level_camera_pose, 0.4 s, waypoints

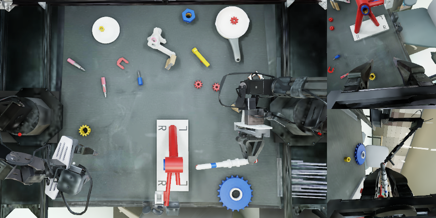R 249 693 -111, 5 10 -99, 11 -99 -10, 14. L -216 665 -123, 55 82 -16, -28 0 -96, 62. Camera 832, -1 100 6, 100 1 0
R562673222505510401511401490014 L446666219555582484472500404062

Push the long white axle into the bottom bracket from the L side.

R558672220500501400501400499000
